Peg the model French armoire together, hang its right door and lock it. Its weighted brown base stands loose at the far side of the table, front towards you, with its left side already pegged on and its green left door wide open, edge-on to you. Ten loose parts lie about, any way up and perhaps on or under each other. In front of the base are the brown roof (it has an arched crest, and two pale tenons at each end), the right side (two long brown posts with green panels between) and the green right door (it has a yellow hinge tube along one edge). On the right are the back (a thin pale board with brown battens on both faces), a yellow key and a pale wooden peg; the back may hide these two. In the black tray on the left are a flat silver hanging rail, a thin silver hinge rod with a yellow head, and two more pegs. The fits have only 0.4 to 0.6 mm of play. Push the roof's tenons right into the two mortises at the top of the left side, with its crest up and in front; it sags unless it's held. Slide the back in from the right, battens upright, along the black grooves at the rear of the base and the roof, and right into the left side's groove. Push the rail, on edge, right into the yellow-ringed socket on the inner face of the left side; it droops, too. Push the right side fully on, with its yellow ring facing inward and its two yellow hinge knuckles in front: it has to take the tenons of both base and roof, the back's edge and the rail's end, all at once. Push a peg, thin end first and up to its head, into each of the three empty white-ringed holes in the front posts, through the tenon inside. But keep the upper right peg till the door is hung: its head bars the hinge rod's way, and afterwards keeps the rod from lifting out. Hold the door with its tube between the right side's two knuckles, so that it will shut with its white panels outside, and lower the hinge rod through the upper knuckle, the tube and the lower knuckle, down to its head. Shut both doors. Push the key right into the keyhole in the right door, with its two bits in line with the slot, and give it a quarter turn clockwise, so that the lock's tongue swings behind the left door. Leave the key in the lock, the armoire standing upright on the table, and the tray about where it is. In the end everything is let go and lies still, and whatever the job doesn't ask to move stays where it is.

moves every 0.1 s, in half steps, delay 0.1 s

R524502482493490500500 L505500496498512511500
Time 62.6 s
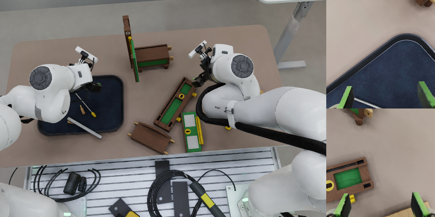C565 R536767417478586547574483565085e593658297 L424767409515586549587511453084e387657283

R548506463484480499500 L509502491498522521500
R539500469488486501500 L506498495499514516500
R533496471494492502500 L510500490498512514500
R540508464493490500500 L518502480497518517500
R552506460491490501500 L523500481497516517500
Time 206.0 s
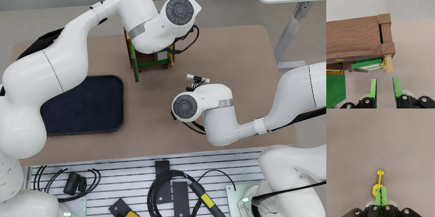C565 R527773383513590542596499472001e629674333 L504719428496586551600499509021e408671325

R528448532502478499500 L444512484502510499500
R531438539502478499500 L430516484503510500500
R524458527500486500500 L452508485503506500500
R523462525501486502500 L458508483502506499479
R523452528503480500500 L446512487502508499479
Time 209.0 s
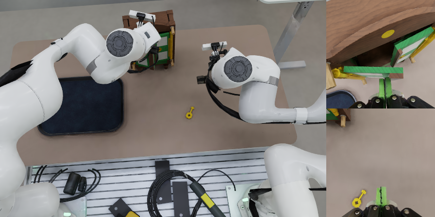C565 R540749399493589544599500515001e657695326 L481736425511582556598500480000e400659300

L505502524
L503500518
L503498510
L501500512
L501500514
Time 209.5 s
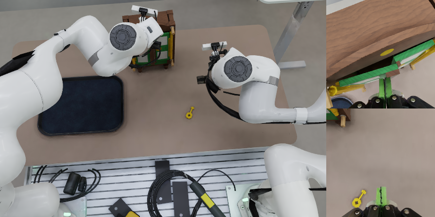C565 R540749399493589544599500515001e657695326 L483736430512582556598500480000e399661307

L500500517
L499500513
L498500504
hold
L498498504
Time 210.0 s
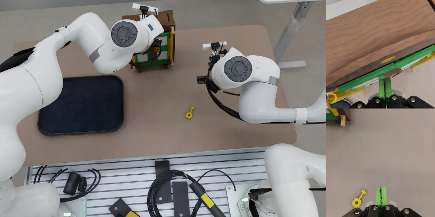C565 R540749399493589544599500515001e657695326 L483736432511582555598500481000e398662309

L498498504
L498498504
L498498504
hold
hold
hold
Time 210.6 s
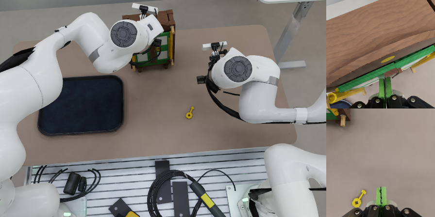C565 R540749399493589544599500515001e656694325 L483736432511582556598499481000e398662309

R498500497500502500500e496494495
R489500488501508502500e484470484
R477502475500518503500e462438471
R463512462497526502500e436410460
R456522456496532501500e414400456
R451538452496536501500e395402457
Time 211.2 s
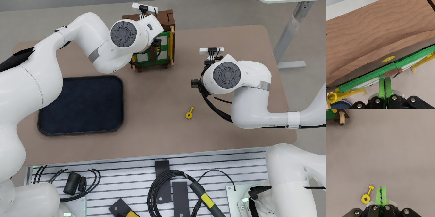C565 R535751393498590543600502500001e647682320 L483736432511582556598499481000e398662309

R448554449494538502500e384412458
R451568449491538501500e378426464
R459576453493536500500e381442472
R468572459494532499500e396460482
R478560469496526501500e419476487
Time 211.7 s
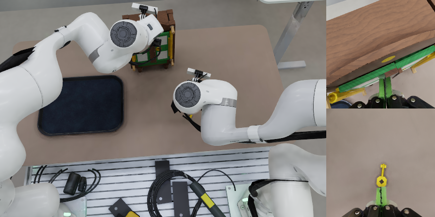C565 R523768379512593536594500466001e620663312 L483736432511582556598500481000e398662309

R487536482497516500500e454488494
R495510496e483496497
hold
hold
hold
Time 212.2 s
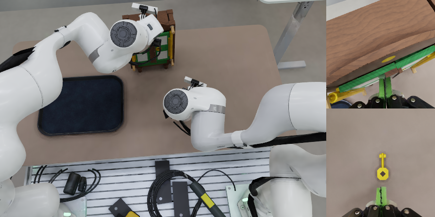C565 R521774376516593533590499457001e609660311 L483735432511582556598500481000e398661308

hold
R504514505500498503540 L498500470
R507528510497496502540 L496500439
R507530513497496502540 L496498439
R502528513498498501537 L472498458
R501528512501500502528 L448498479
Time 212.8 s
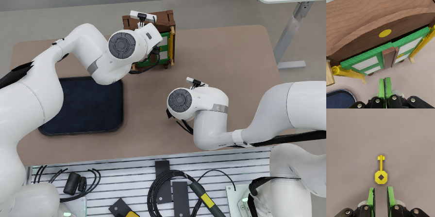C565 R522779377514594531591500459024e608660311 L481734423510582557598500481000e401659297

R504530512500500500520e481500514 L443498482
R502530513502500499512 L450496472
R499530513 L449496473
R499530513 L446496480
R503524510 L449498477500502500540
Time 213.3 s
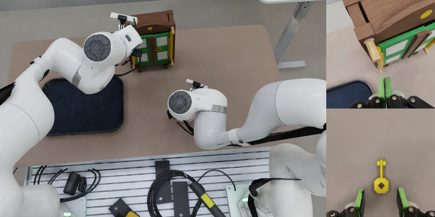C565 R523786380515594531591499459048e602659313 L465732419511582557598500482000e401658282

R503518510 L452500475499502498540
R501516509 L448496479499500498540
R499512506 L474500484499502498540
R500504503 L486502488498502501540
R500502503 L482502488498502501540
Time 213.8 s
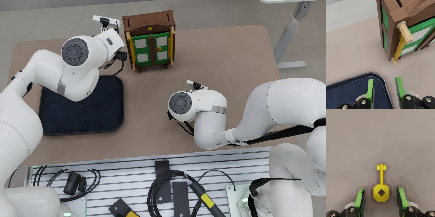C565 R524790381515594531591499459048e598659314 L454731415511582557598500481033e399659273

R500502503 L473500487499500498540
R500504503 L481502487499500498538
R501504504 L487504489500502500529
R500504503 L491502491500502500521
L491502491499502498512
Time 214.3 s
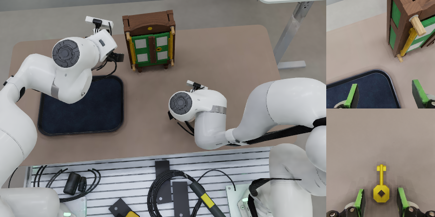C565 R524790381515594531591499459048e598659314 L448730414511582557598500481077e398659270

L491504491
L491504491
L494502492
L500502493
L504506495
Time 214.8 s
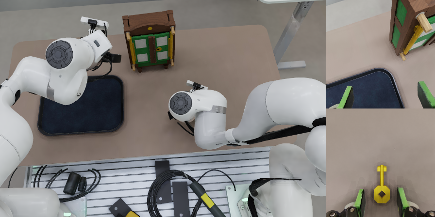C565 R524790382515594531591500459048e598659314 L445729413511581557598500481084e397659268

R500500500500500500460 L504506495
R500500500500500500460 L505506496
R500500500500500500460 L503502498
R500500500500500500464
R500500500500500500473
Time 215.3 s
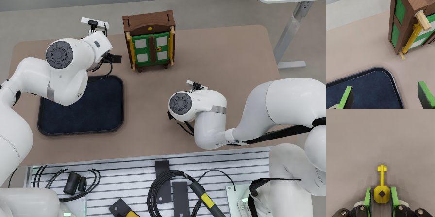C565 R524790382515594531591500459026e598659314 L446730412512582556598500480084e397659268

R500500500500500500477
R500500500500500500477
R500500500500500500477
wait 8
R496458505500498500490
R491416509501494502490
R478396524501482502490
R466414535502474503490
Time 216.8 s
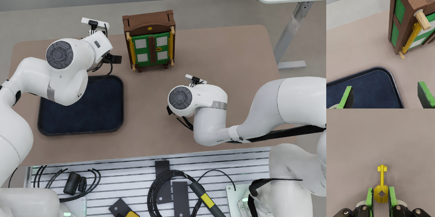C565 R521779384512594533593501463023e604660313 L446730412512582556598500480084e397659268

R452432547502470503490
R452430547502468503490
R459446546498466501490
R463464541496466498490
R467506529491468494490
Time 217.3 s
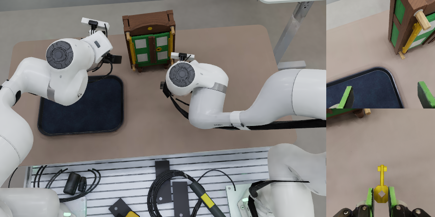C565 R510762396500593537600503492023e607661315 L446730412512582556598500480084e397659268

R468532523486470491490
R477560512486476488490
R484564509488482487490
R488564501491486487490
R482506523503492493490
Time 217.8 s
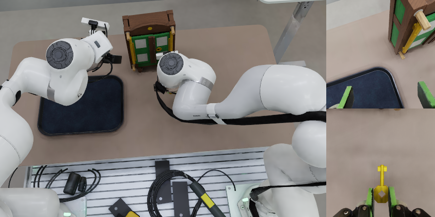C565 R505773400503596528599493515023e592660317 L446730412512582556598500480084e397659268

R475452538516498498490
R476412532520502508490
R481406518517502513490
R482412523513500515490
R486424535511500512490
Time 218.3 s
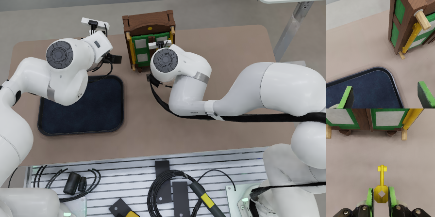C565 R498758408497592540599496515023e592660317 L446730412512582556598500480084e397659268

R489464523506500505490
R497492502
R502506496
hold
hold
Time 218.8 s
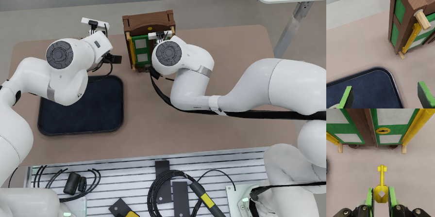C565 R497751412494590544599499515023e594660317 L446730412512582556598500480084e397659268

hold
R497500527492498499490
R495502551486494498490
R493500545489496498490
R491502526492496499490
R496504522490494500490
R500498534493498500490
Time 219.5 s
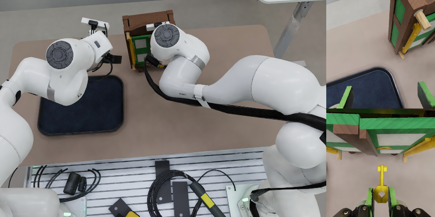C565 R496752420494593536598499519023e584660317 L446730412512582556598500480084e397659268

R492500520
R493502507
R499500508
R500498510
R497500510500502500490
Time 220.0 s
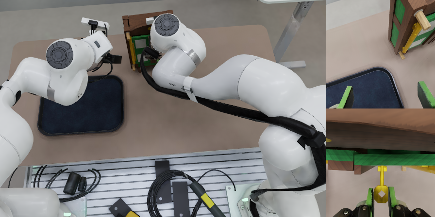C565 R495751425494594534598499519023e576661316 L446730412512582556598500480084e397659268

R495500511
R496500508500504500490
R497500510498506501490
R497500512497506500490
R496500515
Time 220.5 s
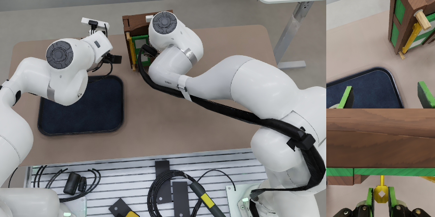C565 R494751427495594535599500515023e572662315 L446730412512582556598500480084e397659268

R498500514500502500490
R499500508
R499500506
R499500506
R501500504
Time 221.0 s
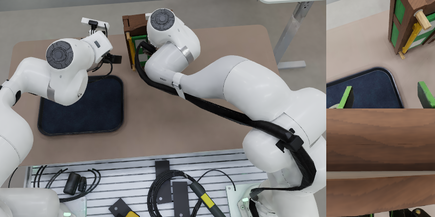C565 R494751429496594534599499514023e569663315 L446730412512582556598500480084e397659268

R501500504
R501500504
R501500504
R501500504
R501500504
R501500504
R501500504
R501500504
R499500506
R499500506
R500500503499500508490
R500500503497500517490
R500500503498500521490
R500500503500500520490
R500500503498500528490
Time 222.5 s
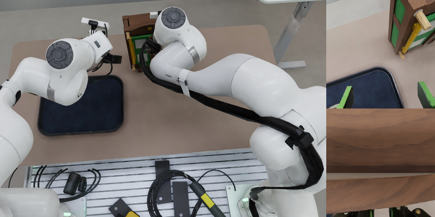C565 R494751429486594532599510513023e574662316 L446730412512582556598500480084e397659268

R500500503495498538490
R501500502496498542490
R500500503496500540490
R500502503496498540490
R501502502496498540490
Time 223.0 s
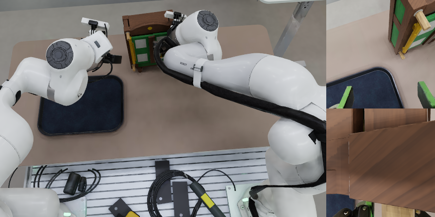C565 R494751429456585528590543511023e583661318 L446730412512582556598500480084e397659268

R498502501496500540490
R498502501495500538490
R501502502495498541490
R501500502495498541490
R500500503496500540490
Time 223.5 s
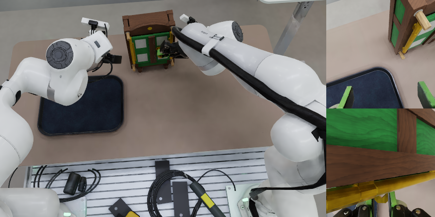C565 R494751429428565524569572509023e584661319 L446730412512582556598500480084e397659268

R500502503495500538490
R500502503496500540490
R500502503496500540490
R500502503496502540490
R500500503495500538490
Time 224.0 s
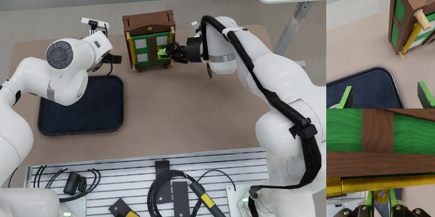C565 R494751429410537522538592505023e577663320 L446730412512582556598500480084e397659268

R500502503496500540490
R500502503496500540490
R500502503496502540490
R500502503495500538490
R500502503496500522490
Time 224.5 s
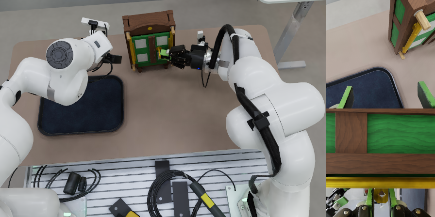C565 R494752429402504521504600500023e563669326 L446730412512582556598500480084e397659268

R500502503500500507490
hold
hold
hold
hold
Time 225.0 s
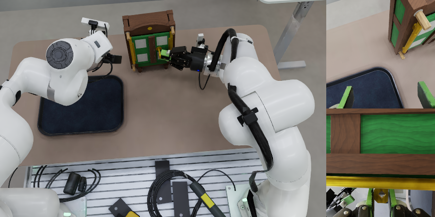C565 R494752429402497521497600499023e560671329 L446730412512582556598500480084e397659268

R500500503499502498519
R500500503499502498519
R500500503499502498519
R495492496501498502512
R499494498
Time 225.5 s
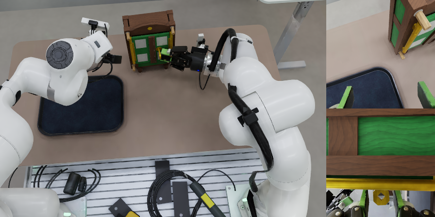C565 R494752430402498521498600499040e560671329 L446730412512582556598500480084e397659268

hold
hold
hold
hold
hold
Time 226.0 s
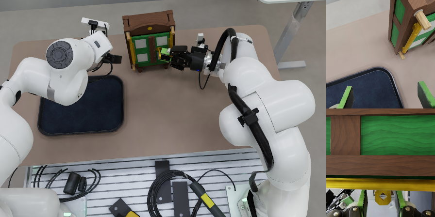C565 R494752430402498521498600499042e560671328 L446730412512582556598500480084e397659268

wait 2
R513502491
R527502483
R543500474
R542498472
R534500475
R516500488
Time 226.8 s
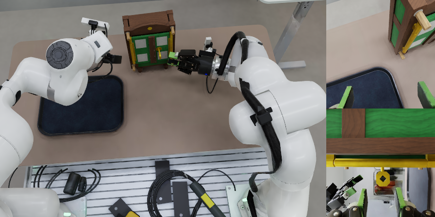C565 R502752425402498521497600499042e566668327 L446730412512582556598500480084e397659268

R511500492
R513500491
R519500489
R517500490
R511500492
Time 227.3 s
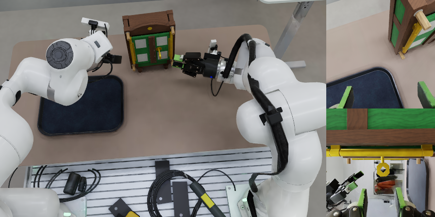C565 R506752422402498521497600499042e570666326 L446730412512582556598500480084e397659268

R510500493
R513500493
R513500493
R508500497
hold
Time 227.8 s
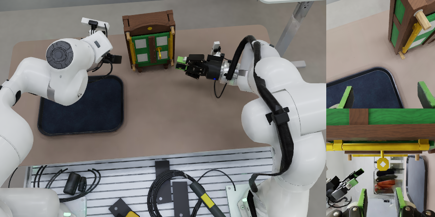C565 R509752420402498521497600499042e573665326 L446730412512582556598500480084e397659268

hold
hold
hold
hold
hold
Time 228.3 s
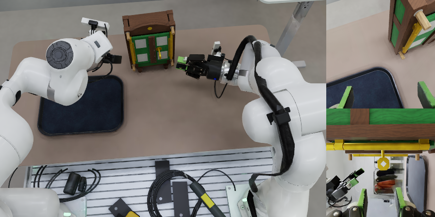C565 R510752420402498521497600499042e573665326 L446730412512582556598500480084e397659268

hold
hold
hold
hold
hold
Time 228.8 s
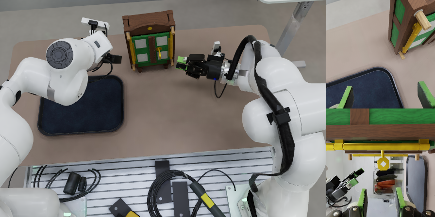C565 R509752420402498521498600499042e573665326 L446730412512582556598500480084e397659268

hold
hold
hold
hold
hold
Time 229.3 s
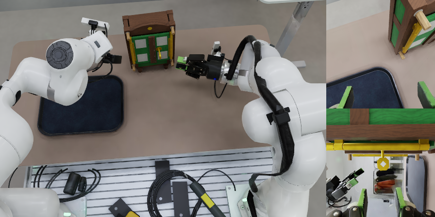C565 R509752420402498521498600499042e573665326 L446730412512582556598500480084e397659268

done
